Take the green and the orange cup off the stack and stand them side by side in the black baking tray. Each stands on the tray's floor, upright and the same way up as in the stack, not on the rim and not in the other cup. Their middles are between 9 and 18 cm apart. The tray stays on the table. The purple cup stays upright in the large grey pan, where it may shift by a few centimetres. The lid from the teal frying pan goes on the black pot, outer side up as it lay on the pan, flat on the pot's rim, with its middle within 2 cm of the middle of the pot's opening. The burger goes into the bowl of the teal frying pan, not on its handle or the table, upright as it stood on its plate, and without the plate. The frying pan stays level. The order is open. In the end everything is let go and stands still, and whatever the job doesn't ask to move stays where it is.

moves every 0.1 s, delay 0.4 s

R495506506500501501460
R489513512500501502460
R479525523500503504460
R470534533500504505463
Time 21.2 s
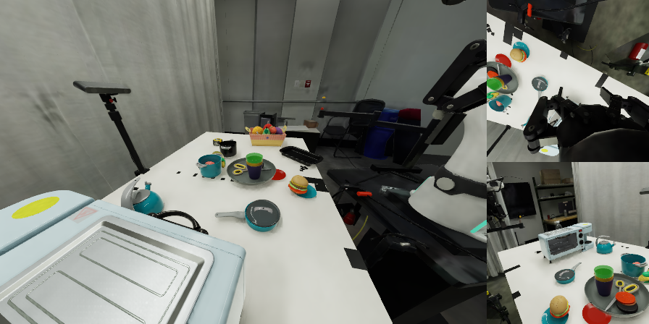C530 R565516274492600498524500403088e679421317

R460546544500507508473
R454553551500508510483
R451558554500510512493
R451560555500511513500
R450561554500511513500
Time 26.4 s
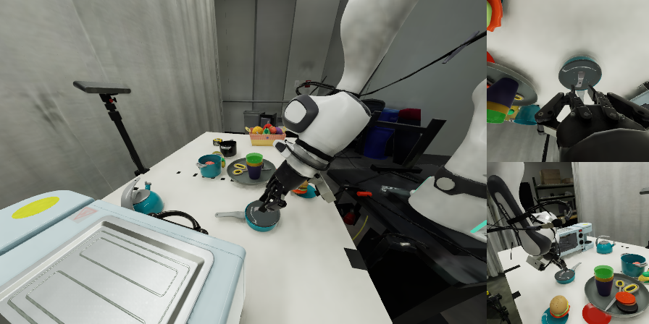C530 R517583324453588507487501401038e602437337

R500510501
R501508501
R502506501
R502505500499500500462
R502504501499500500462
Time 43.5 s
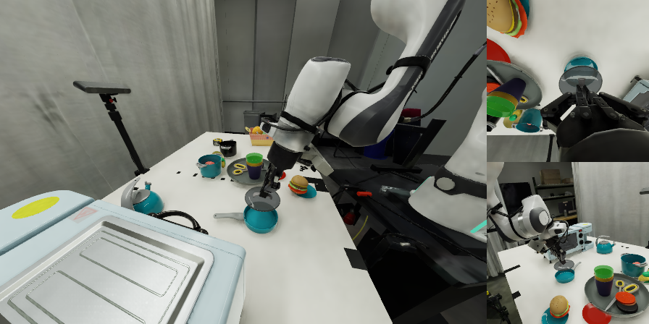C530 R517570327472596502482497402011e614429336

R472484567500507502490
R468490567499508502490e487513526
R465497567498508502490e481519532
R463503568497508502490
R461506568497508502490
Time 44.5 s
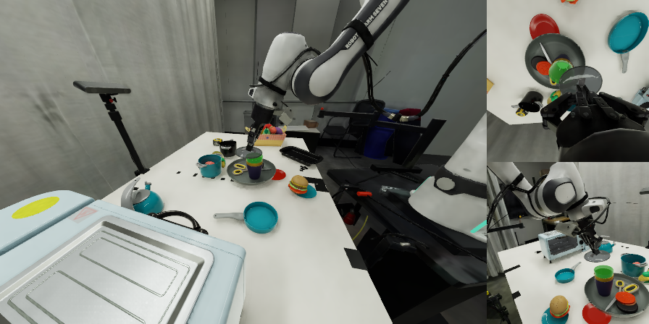C530 R507553374471595510464499407011e620429345

R461510576498508502490
R462510576498508501490e469547531
R462512577499508501490e467551529
R461512577499508501490
R461515574500507501490
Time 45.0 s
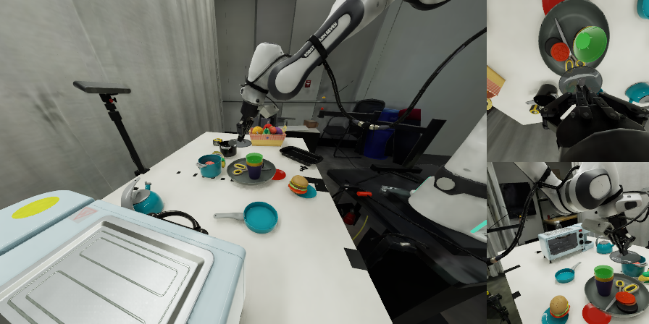C530 R497553400471595511453496412011e613438357

R461517573500506501490
R464520569500505501490
R466522564501504501490
R470524555501504500490
R473526547501503500490
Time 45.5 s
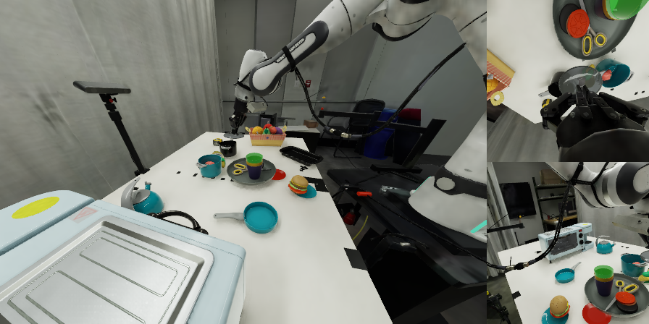C530 R488552426471595512445494417011e606452366

R478527535
R482527527
R487523519503501500490
R491517513503501500490
R494513510503501499490
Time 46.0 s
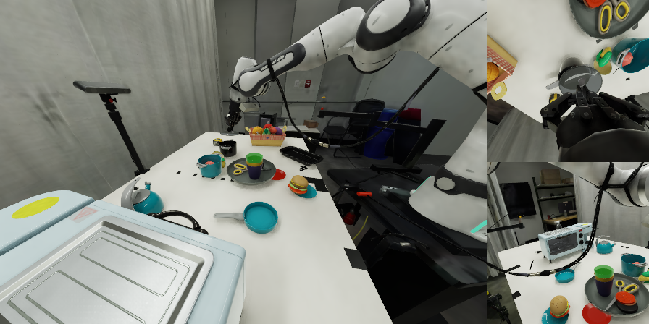C530 R481556444471595511442492419011e599471373

R496510508503501499490
R498509507503501499490
R499510507503501498490
R499511506503501498490
R499511506503501498490
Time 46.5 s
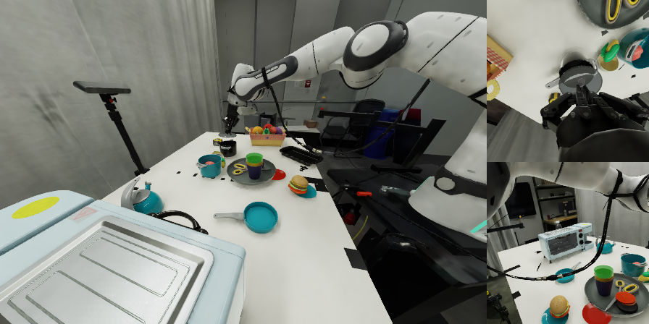C530 R477560448470595511442491419011e595481373

R499512506503501498490
R500512506503501498490
R500512507503501498490
R500512507503501498490
R500512507503501498490
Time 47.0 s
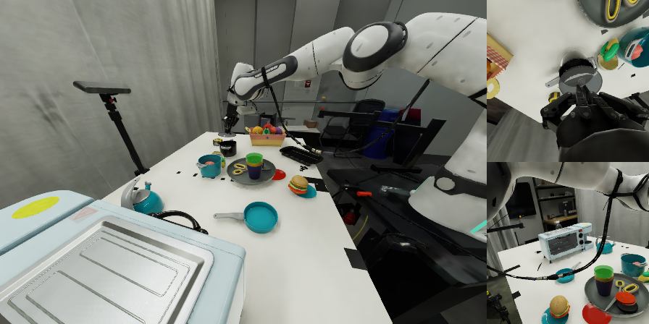C530 R477559448470595512442491419011e594482373

R500512506502501498490
R500512506502501498490
R499510505
R499508505
R499507505
R500506505
R500506504
R500507504
R500507504
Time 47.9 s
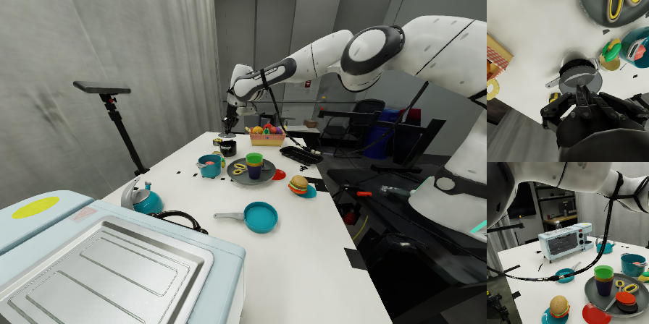C530 R477561449471595512441492419011e594484373

R500507504
R500507504
R500507504
R500514503502500498490
R500520501502500496490
R499518500502500497490
R498517501502500497490
R498516502502501497490
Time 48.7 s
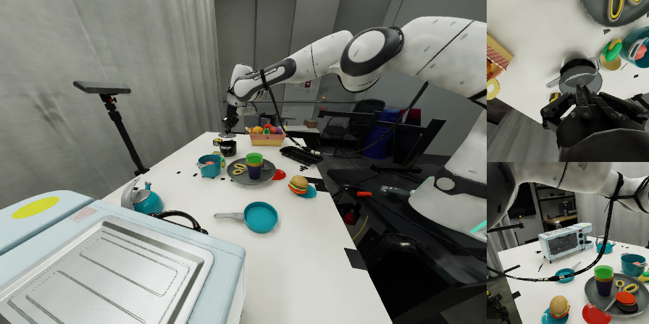C530 R477561449471595512441493419011e593485373

R500513504502501497490
R499512504
R500512505
R500511505
R501511506
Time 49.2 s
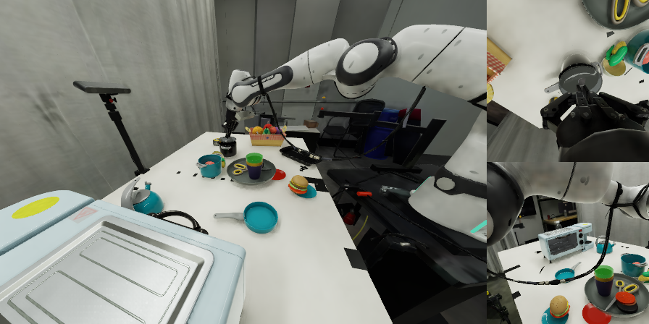C530 R477567448475596513441495419011e591490371

R502510505
R502508505e499507500
R501507505
R501505505
R501505504e500503500
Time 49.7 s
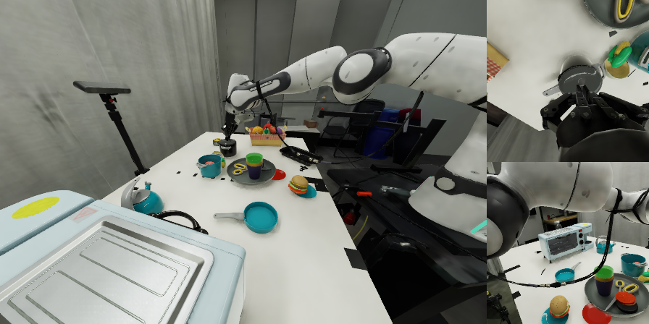C530 R477571448476596513441496419011e590495370

R502505504
R502505503
R502505503e501499501
R503505503
R503504503e502499502
